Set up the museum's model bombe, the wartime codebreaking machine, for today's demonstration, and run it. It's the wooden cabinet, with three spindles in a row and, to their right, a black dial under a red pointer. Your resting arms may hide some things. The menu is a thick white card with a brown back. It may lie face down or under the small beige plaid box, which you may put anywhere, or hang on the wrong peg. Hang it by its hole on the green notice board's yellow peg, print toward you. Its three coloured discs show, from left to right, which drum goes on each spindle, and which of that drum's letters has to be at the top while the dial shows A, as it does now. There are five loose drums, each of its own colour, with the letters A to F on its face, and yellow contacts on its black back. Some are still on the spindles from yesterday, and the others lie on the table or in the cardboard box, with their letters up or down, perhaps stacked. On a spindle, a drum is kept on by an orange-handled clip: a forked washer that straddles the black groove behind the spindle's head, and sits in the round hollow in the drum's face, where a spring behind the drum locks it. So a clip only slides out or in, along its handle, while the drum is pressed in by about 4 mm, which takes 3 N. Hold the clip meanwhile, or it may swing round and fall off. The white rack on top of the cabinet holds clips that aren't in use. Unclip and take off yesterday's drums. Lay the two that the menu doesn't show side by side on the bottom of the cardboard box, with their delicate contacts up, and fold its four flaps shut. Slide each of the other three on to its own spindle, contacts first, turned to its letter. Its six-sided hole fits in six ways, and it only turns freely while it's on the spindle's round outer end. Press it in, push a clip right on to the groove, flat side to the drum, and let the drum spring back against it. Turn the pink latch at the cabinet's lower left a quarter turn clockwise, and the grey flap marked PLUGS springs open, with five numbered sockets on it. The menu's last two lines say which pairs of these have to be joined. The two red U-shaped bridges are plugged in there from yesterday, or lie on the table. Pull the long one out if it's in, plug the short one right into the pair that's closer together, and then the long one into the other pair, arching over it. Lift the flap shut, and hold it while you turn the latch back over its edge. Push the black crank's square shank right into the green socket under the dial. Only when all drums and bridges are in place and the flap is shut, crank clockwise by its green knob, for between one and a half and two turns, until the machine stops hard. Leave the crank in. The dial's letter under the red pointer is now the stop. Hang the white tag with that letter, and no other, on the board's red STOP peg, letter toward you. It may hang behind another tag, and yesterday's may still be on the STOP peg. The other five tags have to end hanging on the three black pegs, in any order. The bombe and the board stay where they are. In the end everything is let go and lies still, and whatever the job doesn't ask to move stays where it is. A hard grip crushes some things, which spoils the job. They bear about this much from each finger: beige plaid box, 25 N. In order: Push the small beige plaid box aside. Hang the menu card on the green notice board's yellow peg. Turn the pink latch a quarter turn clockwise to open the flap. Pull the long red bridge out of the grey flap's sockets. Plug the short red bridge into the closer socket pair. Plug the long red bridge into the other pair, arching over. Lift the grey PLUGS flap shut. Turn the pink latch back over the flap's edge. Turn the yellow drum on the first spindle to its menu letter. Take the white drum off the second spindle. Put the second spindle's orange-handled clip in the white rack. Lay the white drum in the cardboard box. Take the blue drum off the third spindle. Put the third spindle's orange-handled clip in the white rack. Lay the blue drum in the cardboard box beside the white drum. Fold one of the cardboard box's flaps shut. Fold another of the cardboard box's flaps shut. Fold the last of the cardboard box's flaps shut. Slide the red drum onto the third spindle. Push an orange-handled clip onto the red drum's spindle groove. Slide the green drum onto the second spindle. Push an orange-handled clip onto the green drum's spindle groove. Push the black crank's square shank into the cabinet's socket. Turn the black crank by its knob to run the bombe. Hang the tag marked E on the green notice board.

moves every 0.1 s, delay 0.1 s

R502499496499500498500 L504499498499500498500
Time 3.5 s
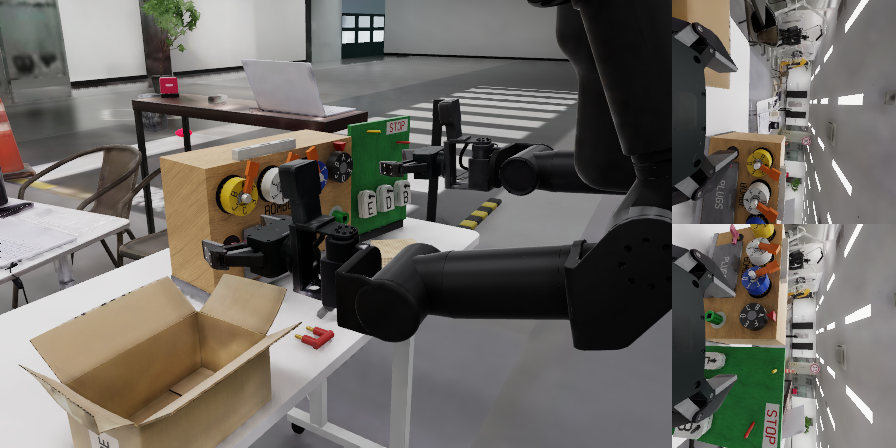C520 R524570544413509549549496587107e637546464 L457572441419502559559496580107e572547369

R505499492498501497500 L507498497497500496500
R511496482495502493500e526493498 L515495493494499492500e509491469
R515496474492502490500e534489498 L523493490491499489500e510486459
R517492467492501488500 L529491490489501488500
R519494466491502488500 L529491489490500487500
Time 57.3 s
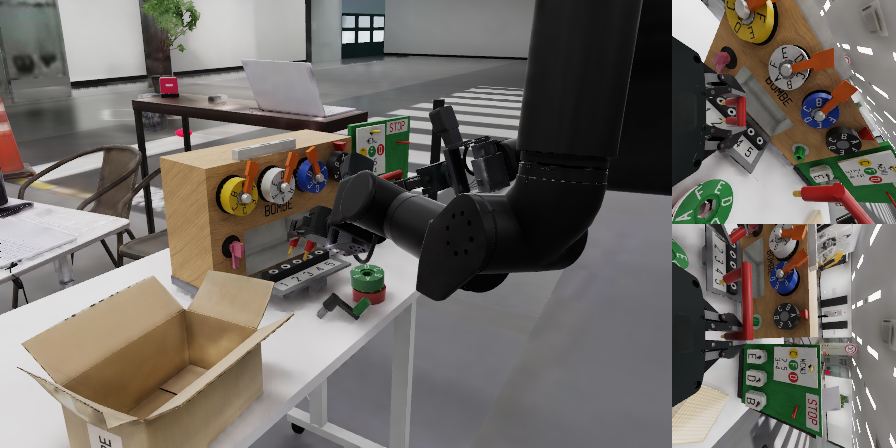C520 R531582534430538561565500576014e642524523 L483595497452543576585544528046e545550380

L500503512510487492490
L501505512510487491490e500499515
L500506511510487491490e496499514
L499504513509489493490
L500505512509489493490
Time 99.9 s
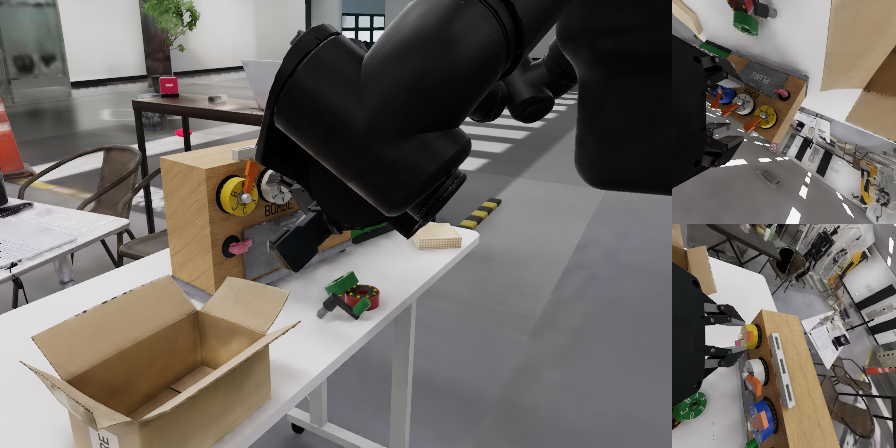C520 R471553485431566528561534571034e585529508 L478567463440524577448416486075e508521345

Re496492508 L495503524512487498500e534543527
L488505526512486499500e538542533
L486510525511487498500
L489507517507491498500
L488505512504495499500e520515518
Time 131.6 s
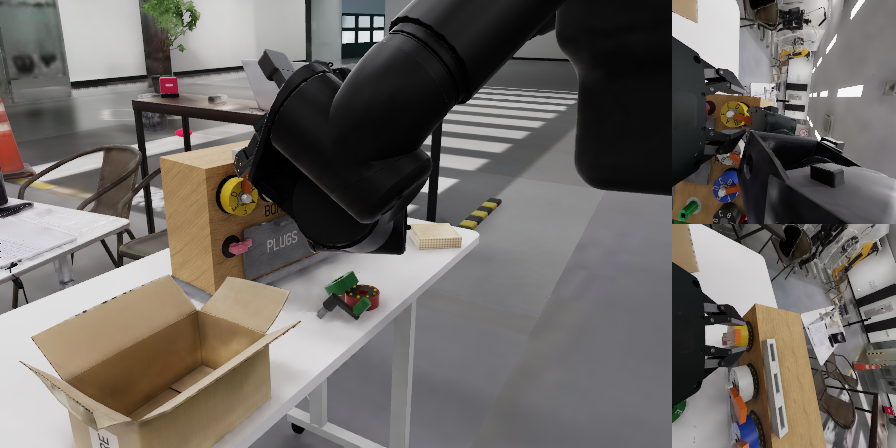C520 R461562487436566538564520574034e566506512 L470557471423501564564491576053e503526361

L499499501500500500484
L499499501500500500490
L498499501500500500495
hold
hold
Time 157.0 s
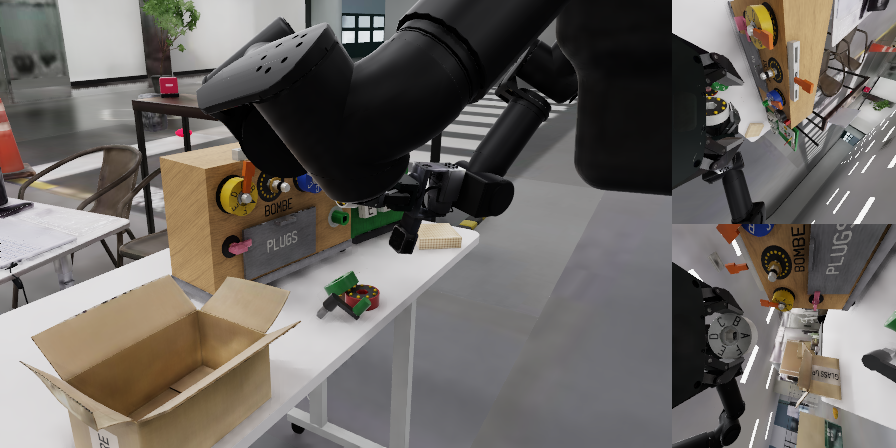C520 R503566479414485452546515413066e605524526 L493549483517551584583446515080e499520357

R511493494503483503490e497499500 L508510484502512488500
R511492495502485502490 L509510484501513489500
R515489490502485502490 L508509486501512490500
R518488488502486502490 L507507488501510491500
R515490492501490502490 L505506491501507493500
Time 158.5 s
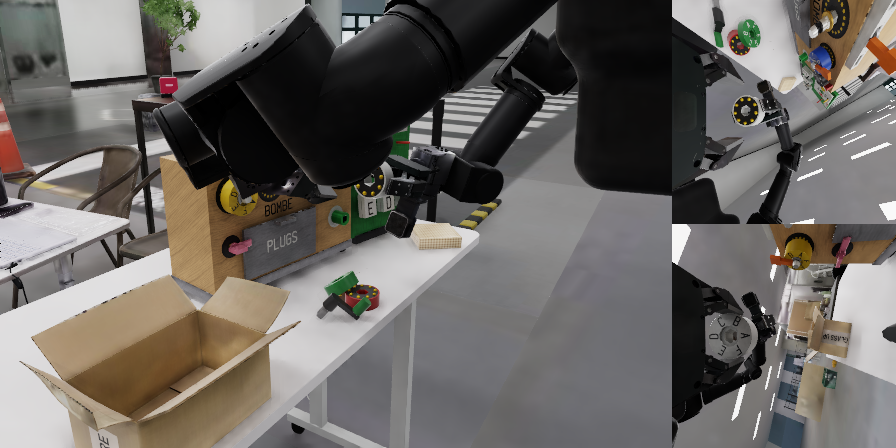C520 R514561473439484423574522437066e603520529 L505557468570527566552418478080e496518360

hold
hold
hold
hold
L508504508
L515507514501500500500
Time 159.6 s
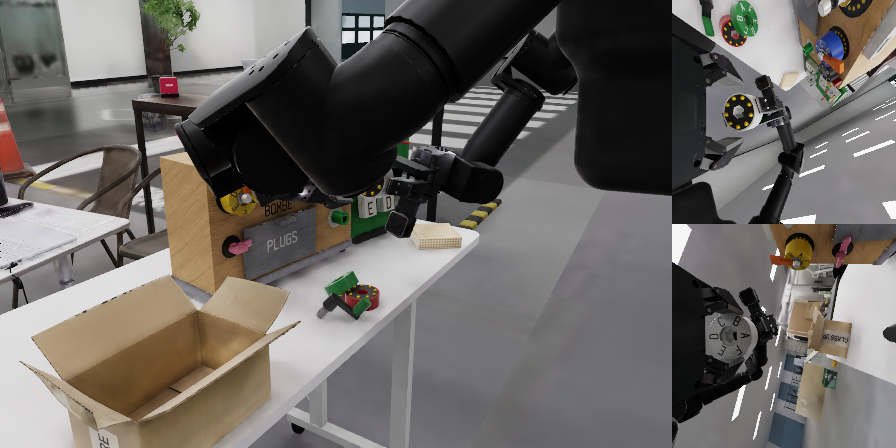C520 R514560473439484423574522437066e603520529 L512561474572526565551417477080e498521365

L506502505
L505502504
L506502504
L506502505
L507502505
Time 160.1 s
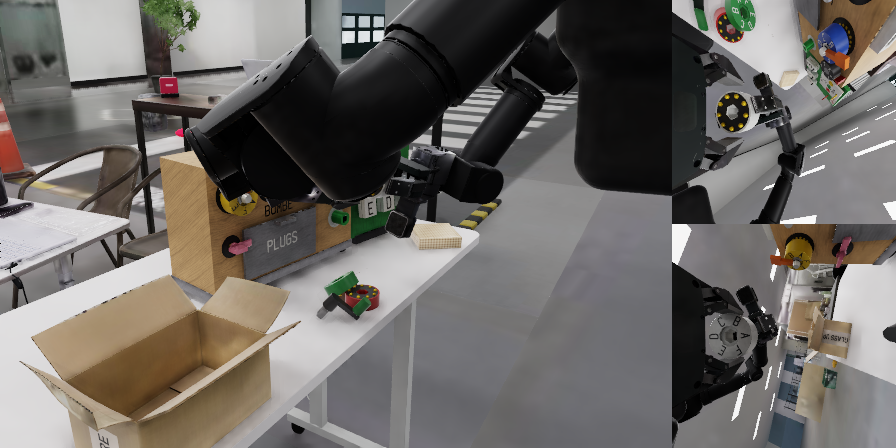C520 R514560473438484423574522437066e603520529 L515562476572525565551417476080e498523367

L505501503
L502501501
hold
L501500501501499500492
L501500500501499500492
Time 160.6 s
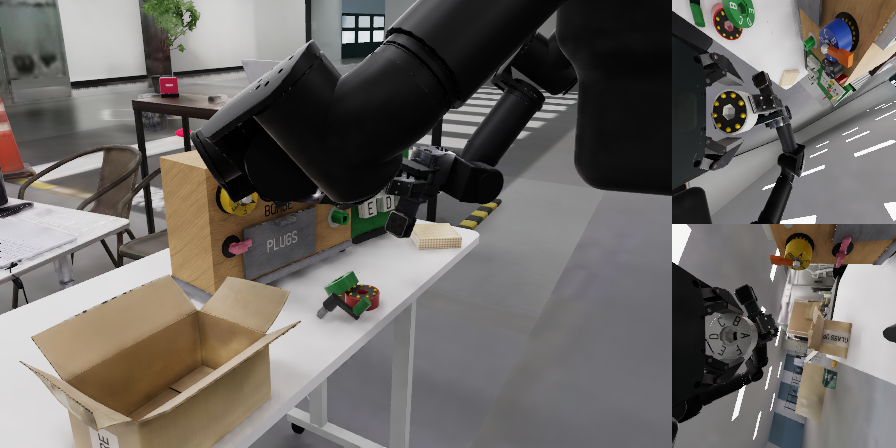C520 R514560473438484423574522437066e603520529 L516562477572525565550417476079e499524368

L501500499500500499484
L499499500500500500484
L499499501500500500484
L500500501500500500484
L500500501500500500492
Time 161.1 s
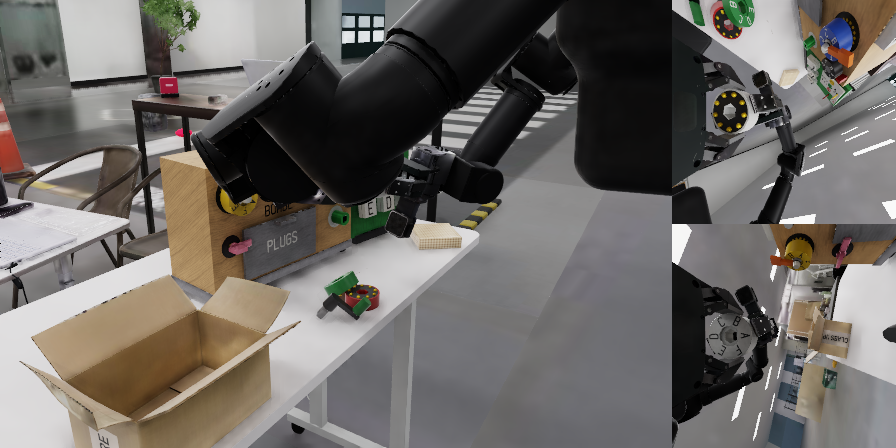C520 R514560473438484423574522436066e603520529 L517562477572525565550417476066e499524368

L500500501500500500492
L500500501500500500492
hold
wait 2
R501500500500500500515
R501500500500500500515
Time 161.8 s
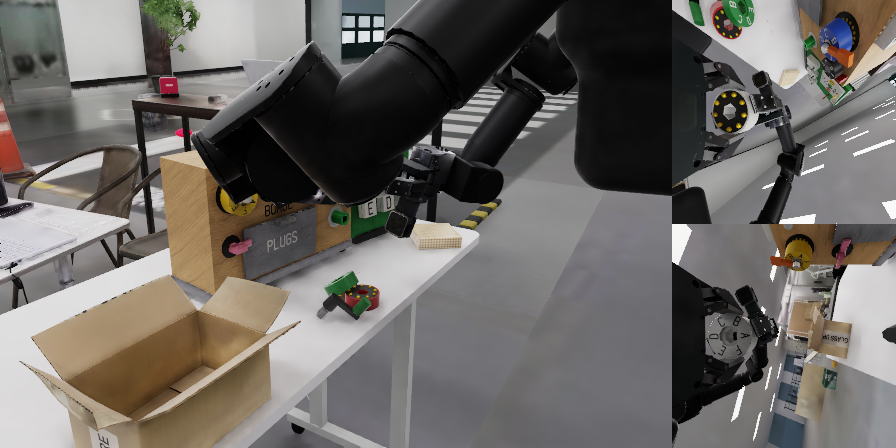C520 R514560473438484423574522436066e603520529 L516562477572525565550417476066e499524368

R501500500500500500512
R500502502
R507503510 L490499488497501504490
R513504517 L479499477494503509490
R514506519 L476498475493503510490
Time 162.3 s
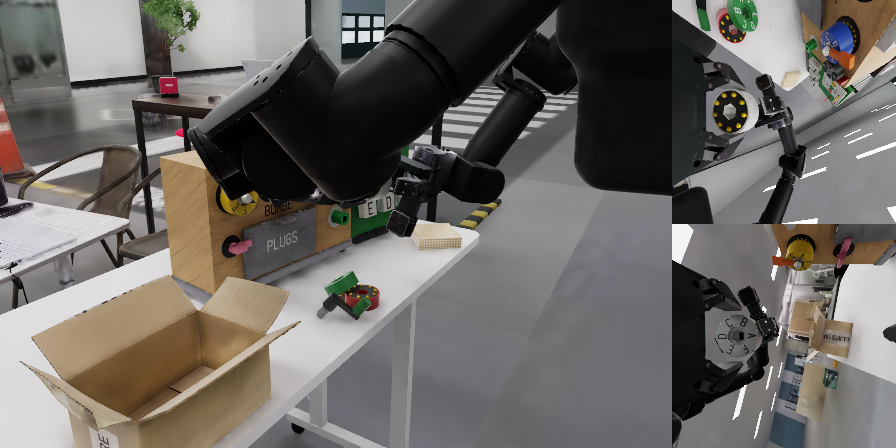C520 R516560475439483423574522437079e604520529 L514563474572530563553418478066e498522367

R514506517 L477498476493503510490
R514504517498500499500 L477501474493504510490
R513503517 L477500476494503509490
R509499511495501499500 L478502476493503509490
R506494508491501499500e511508495 L477503474492504510490
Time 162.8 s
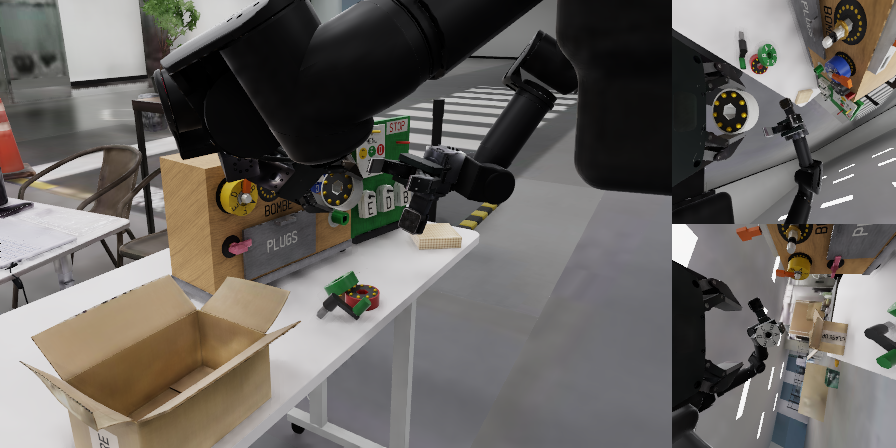C520 R522561483438481424574520436079e609520530 L502563462568549554566426485066e493513362

R506493503490500499500e511509494 L478502476493503509490
R502490504488501499500 L478503476493503509490
R501488502487501499500 L477506473492504510490
R501489500488501500500 L478504475493503509490
R501489500488500500500 L478505476493503509490
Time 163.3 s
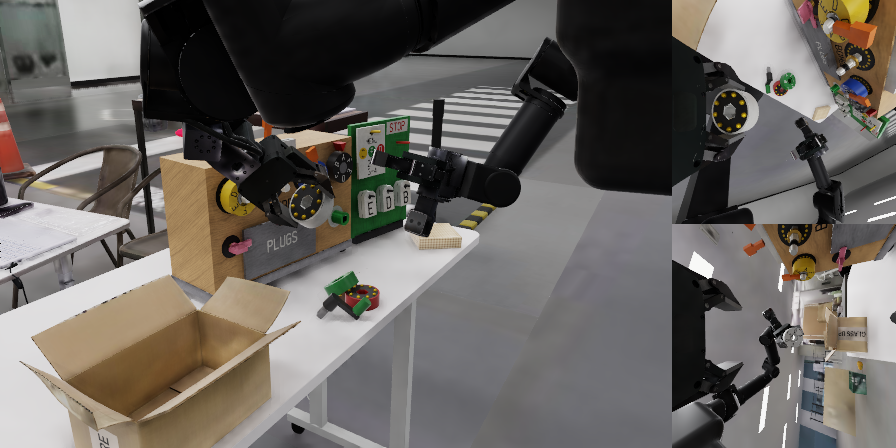C520 R523556486437467429573505432079e612523528 L490566448561567542577437490066e490505358

R500488501487500499500 L477507474493504510490
R500489501487500499500 L479507476493503509490e500494494
R500490501487501499500e509507494 L479508476493503509490e500495494
R500491502487501499500e509508493 L480509475493503509490
R501491503487501499500 L479510475493503509490
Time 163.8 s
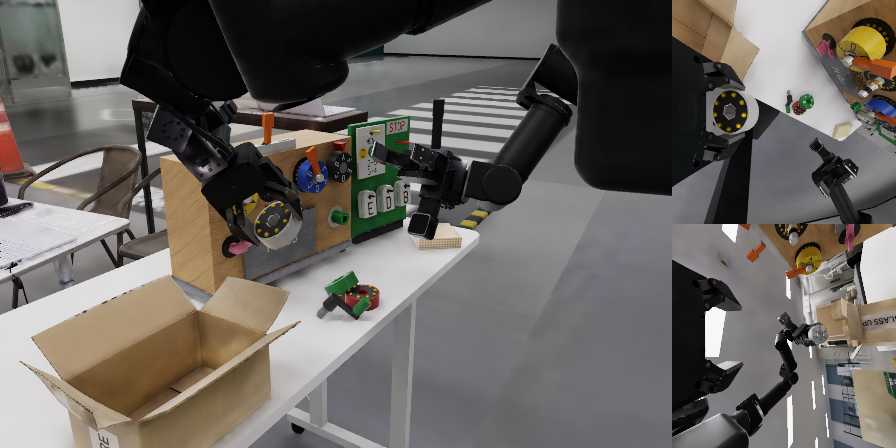C520 R523550486436453439573489433079e615526526 L478571436550582529586450493066e489501356

R500492503488501499500 L479510475493503509490
R500492502487500500500 L478511474492503509490
R500492502487500500500 L478511475493503508490
R500492501487500499500 L478513476493503508490
R500492502487500499500 L478514473492503509490
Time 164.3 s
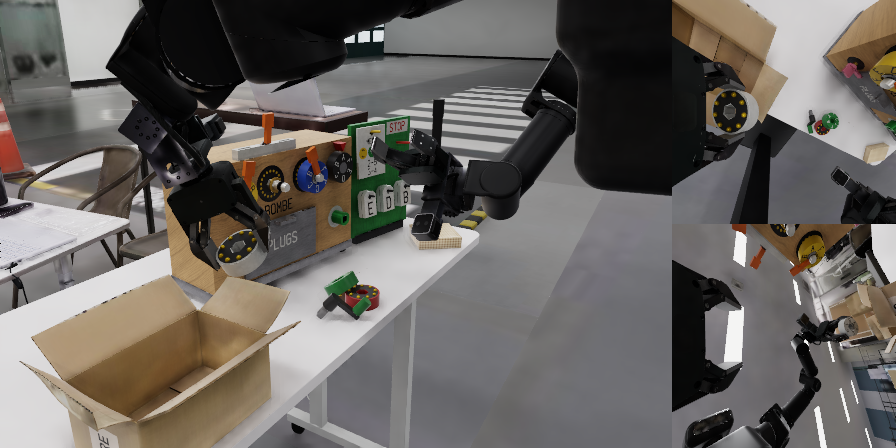C520 R523546488435441452572472436079e617529523 L467577423536592515593464493066e489497354

R500492502488501500500 L479514474493503509490
R499493502488501500500 L478515474493503509490
R499493502487500499500 L478516474492502509490
R500493502487500499500 L478516474492502509490
R501495501492500500500 L487510484496502505490
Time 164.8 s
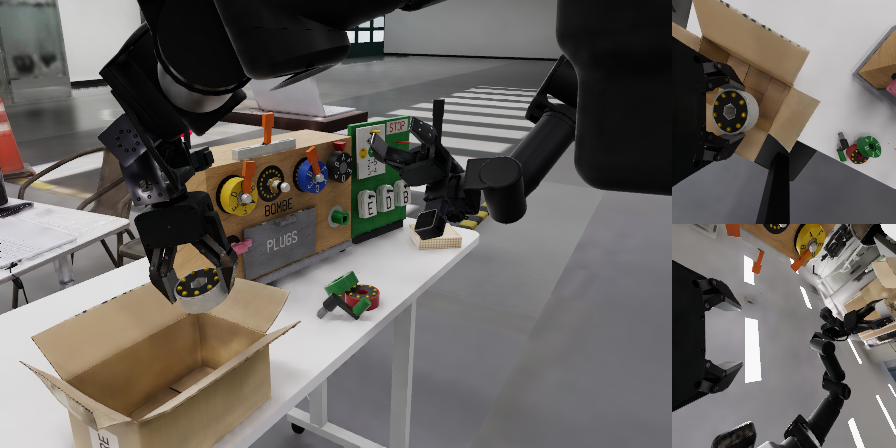C520 R522542489434432468571457444079e619530521 L455585410521598500597480491066e489497352

R500497501494500500500 L487510484496502505490
R499497502493500500500 L481515478494502508490
R500496501492500500500 L481517476493502508490
R500497501495500500500 L489512484495501504490
R500498500497500500500 L492511488496501503490
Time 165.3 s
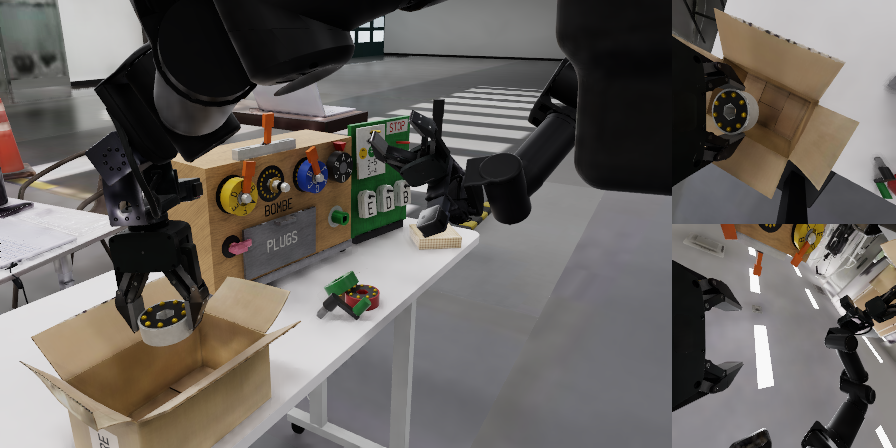C520 R522540490433429476571450449079e620531520 L446591401509599491599490489066e489498352

L490511488496502504490
R500499500498500500500 L492511487497501504490
R500499501497500500500e505503496 L494509489498501503490e503507499
Re505503496 L495507491497501502490
L497507492
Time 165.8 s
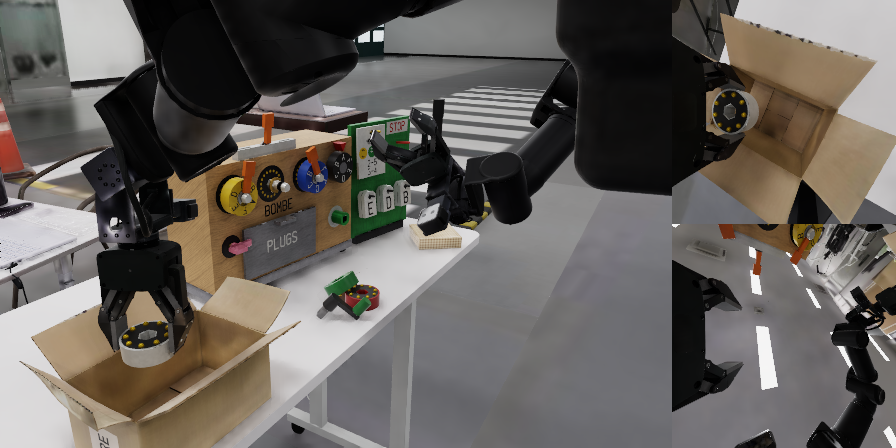C520 R522540490434428479571449451079e621532519 L442595396501599486599496486066e490500353

L497506494499500502490
R499500500498500500500 L496505493498500502490
R499499500 L497504493498500502490
L496505494
L498503496
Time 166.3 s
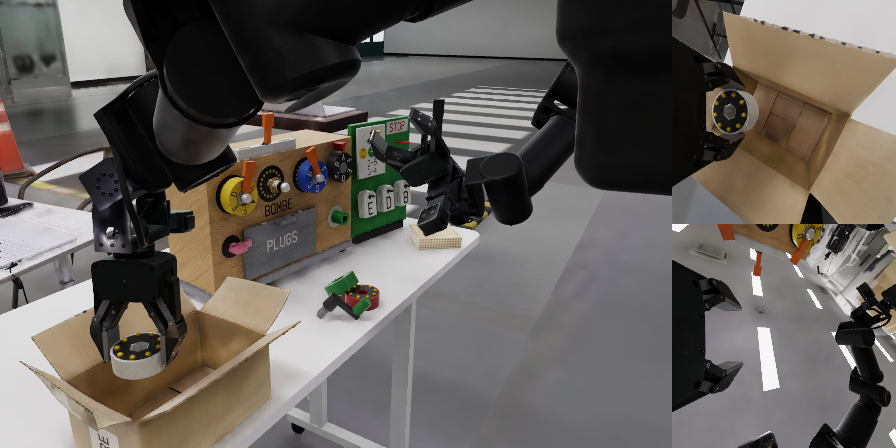C520 R522539490433428480571448452079e621533519 L440597394499599484599499486066e490501353

L500502497
hold
hold
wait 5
L500514499
L500529498
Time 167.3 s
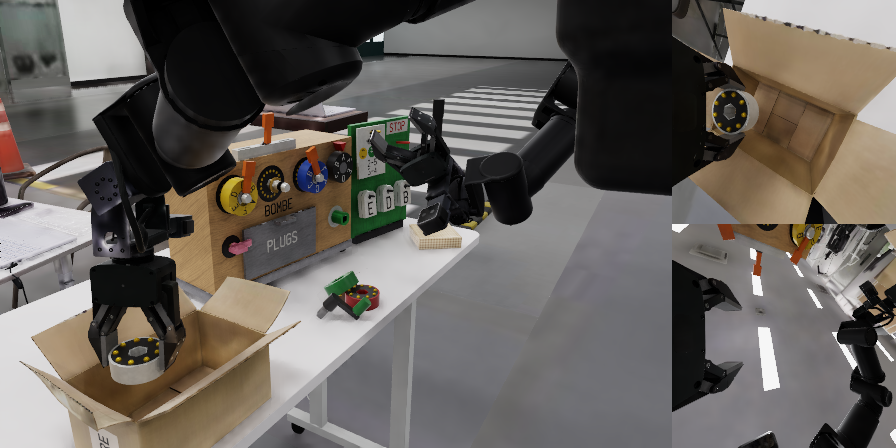C520 R522539490434428480571448452079e622533518 L439599393498599483599500486066e490502353

L503525498
L503525499
L501532501
L503525500
L503524500
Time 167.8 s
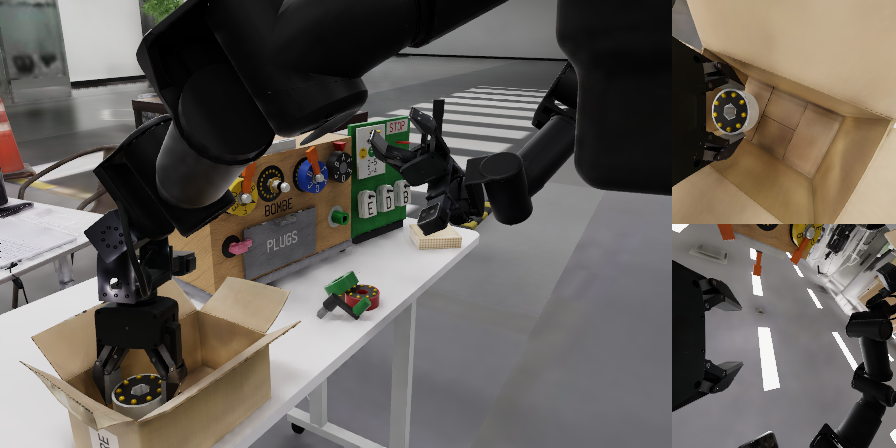C520 R522539490434428480571448452079e622533518 L439612392498599483599500486066e491508359

L500529500
L503527500
L503518500
L501512501
L501510500
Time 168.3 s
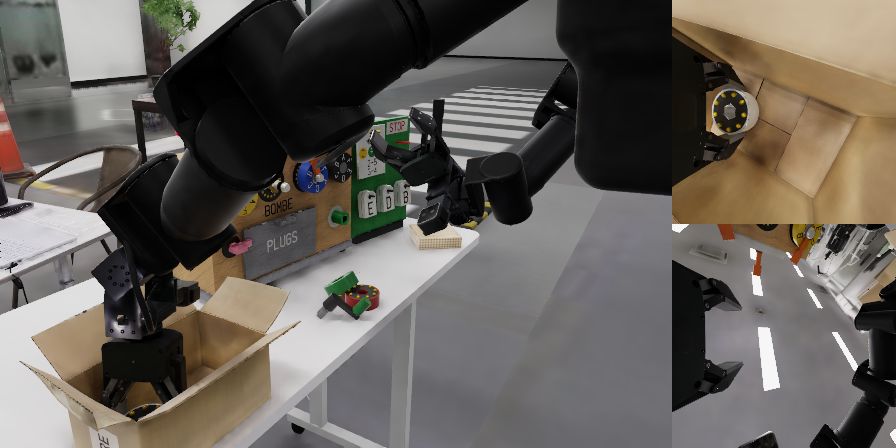C520 R522539490434428480571448452079e622533518 L439623392498599483599500486066e493514365

L501506500
L501502500
L501500501500500499514
L500500501500500499510
L500499501500500500507
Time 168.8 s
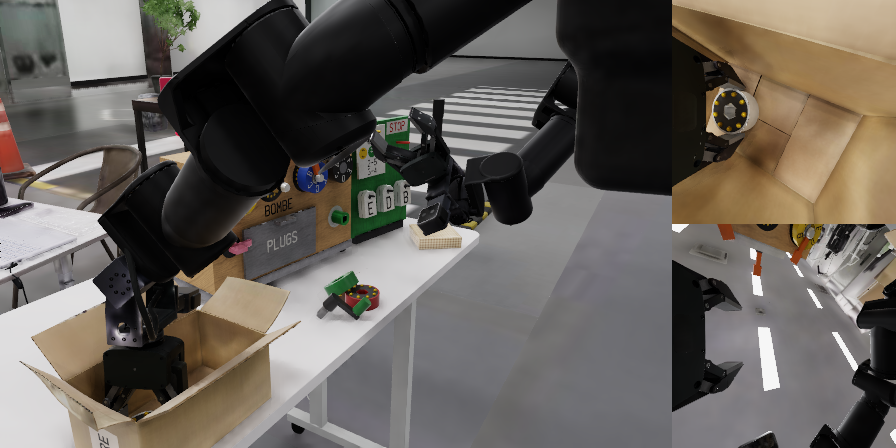C520 R522539490434428480571448452079e622533518 L440625392498598483599499486071e493515366

hold
L500490501
L500480500
L499469500
L499464500
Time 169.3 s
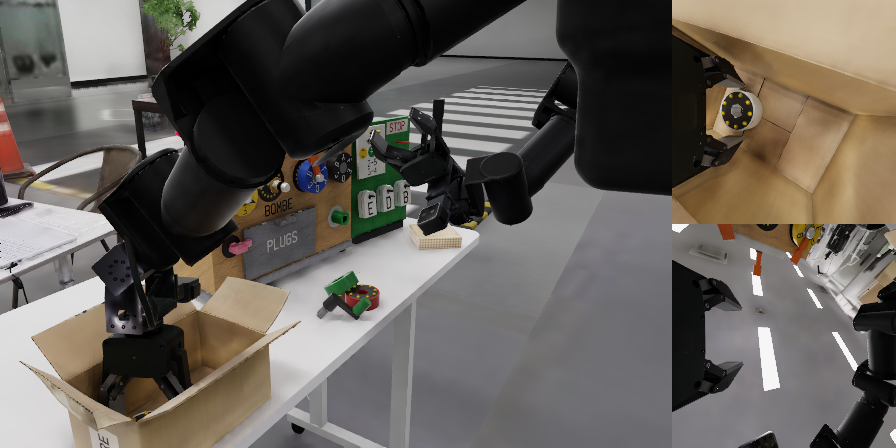C520 R522539490434428480571448452079e622533518 L440620392499598483599499486075e492512363

L498460500
L498458501
L498456501
L498456501e501483482
L498474500e502492489
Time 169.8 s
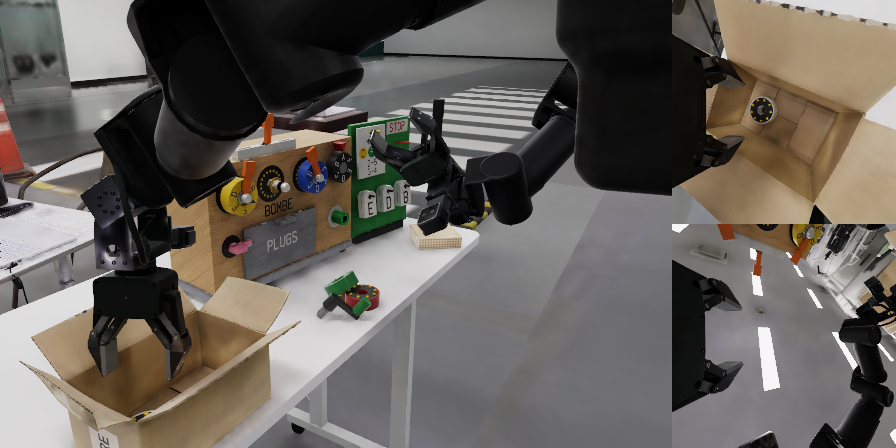C520 R522539490434428480571448452079e622533518 L440599392499598482599499486075e490503354

L499493501
L502501499
hold
hold
R507500509502506495500 L508488506506495500492
R513499518505511491500 L515476512511491501492
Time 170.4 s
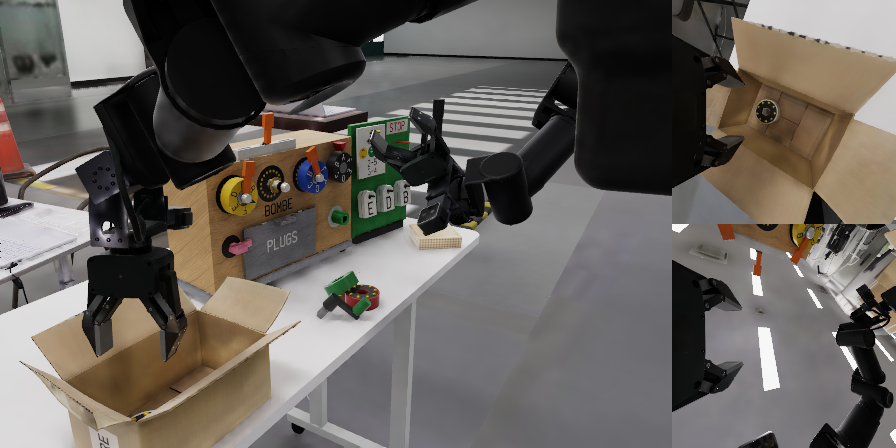C520 R522539491432429481569447450079e622532519 L440594393499599484599499487074e491500351

R514500513505507493500 L509479509509493501484
R510501511505507494500 L511481512509493501484
R509501514506510492500 L515479517511490501484
R508501510505508494500 L511482514508493501484
R506502509505507494500 L511483515508493501484
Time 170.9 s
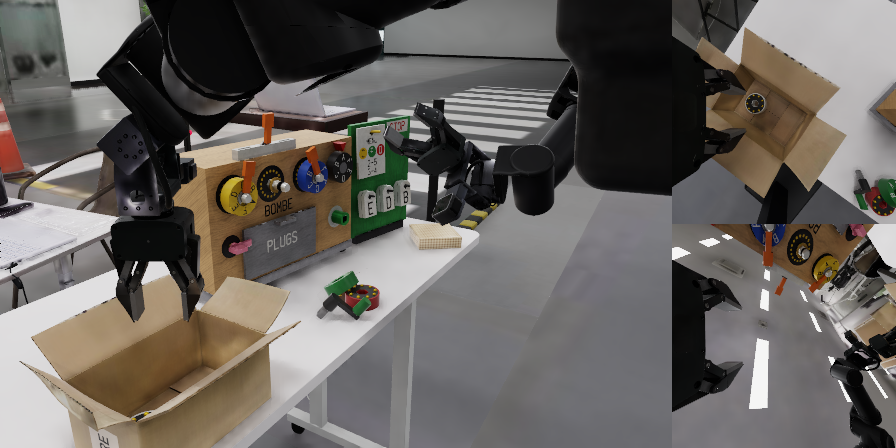C520 R527539499420441488551444435079e630527524 L447584400498600502600502503051e494497343

R504503512505509492500 L515482522511491501486
R505503511505508493500 L511483518509493501491
R503503508505508494500e510497500 L511485518508493501500
R501505510506509493500e511498499 L514484524510491501500
R502506511505509493500 L513485522509493501500
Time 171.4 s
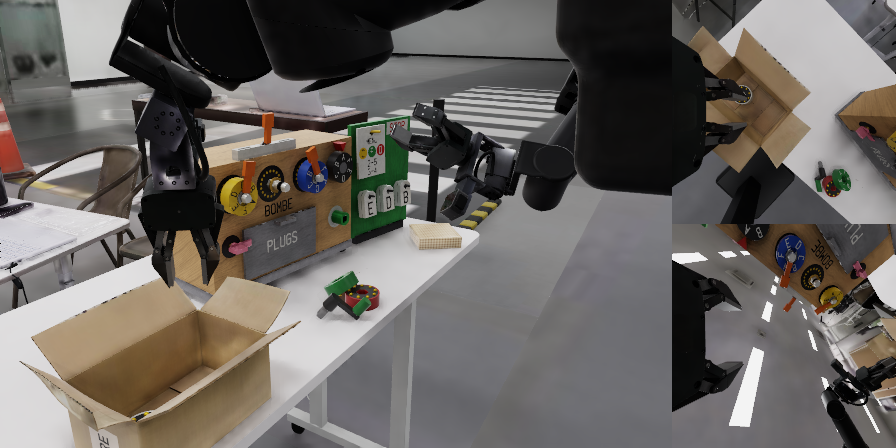C520 R528541504412452497533445423079e634524526 L453575411495598519598502518035e496496340

R501506510505509493500 L513487522509493501500
R499507510505509493500 L515487527510492501500
R499507509505508493500 L514488526509493501500
R497507508505508493500 L514489527509493500500
R495508509505509493500e507502496 L515489530510492500500
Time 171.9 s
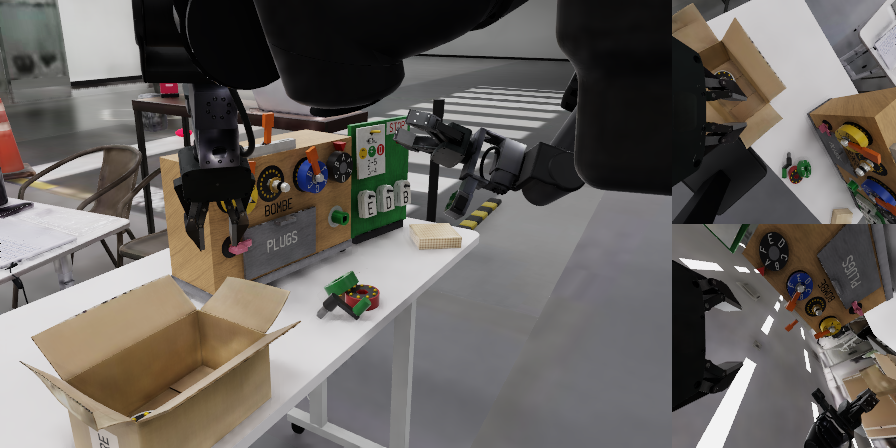C520 R528544509407465508512449415079e637523527 L460568424489593534595500532035e498500339

R494508509505509493500e506503495 L515489531510492501500
R494508509505509493500 L516491531509493501500
R493508506505508494500 L516491532509493500500e503513506
R492508506505508494500 L516491533510493500500e503514507
R494506503503505496500 L510495520506496500500
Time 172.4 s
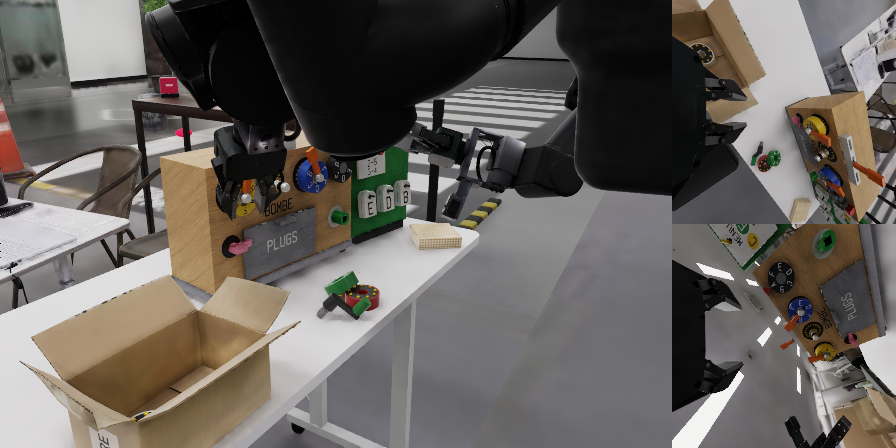C520 R525549514405476521491458410079e638523526 L467562440481586547589495546035e500508341

R493505503503505496500 L512496522506496499500
R490509503504508494500 L512493529507493501500
R488509503505508494500 L517493535509494500500
R492505501503505497500 L513497523506497499500
R491506502503505496500 L512498522505496500500
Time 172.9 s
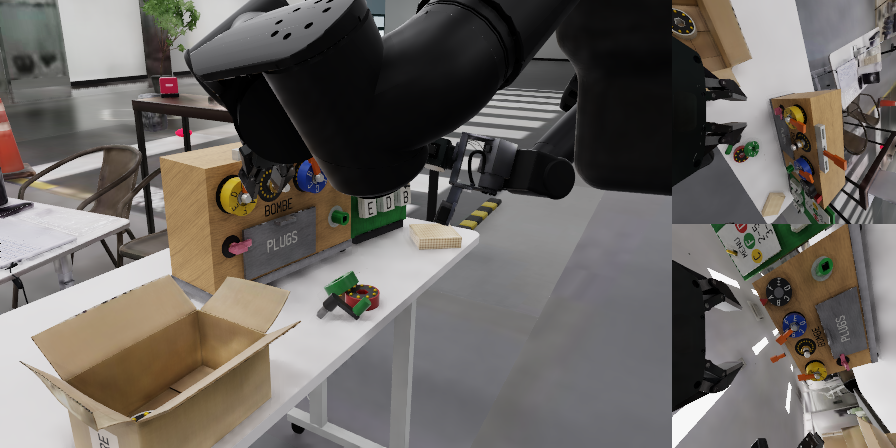C520 R521553515406483531476465409079e636525524 L472559453475580555584489553035e503516346

R487511503505507494500 L513495529507494501500
R484510503505508494500 L519495536509494500500
R489505502503505497500 L512498523506496499500
R488505500503505497500 L513498523505497499500
R485512502505508494500 L511496529506495501500
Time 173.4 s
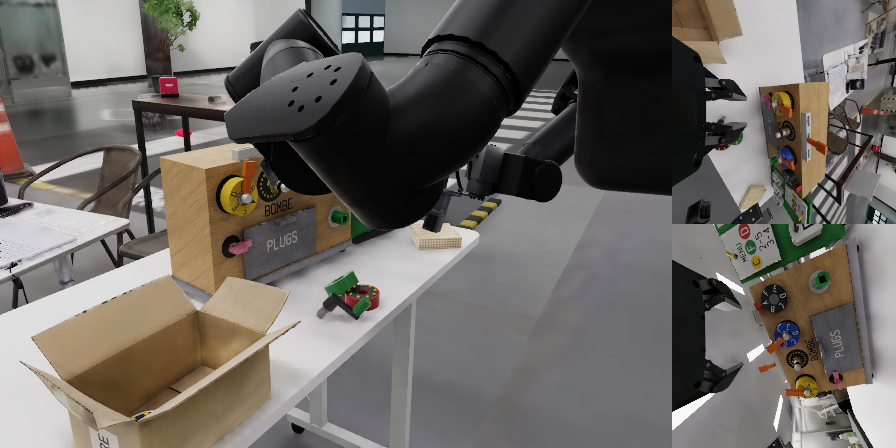C520 R515558517409490541462475411079e631528523 L477557466468573561578484560035e506526354

R481511501505508494500 L516496536508495500500
R487506501503505496500 L512496525506497499500
R486507500503505496500 L512498524505497499500
R482512501505508494500 L509498529506494501500
R477513499505508494500 L516498536507494500500
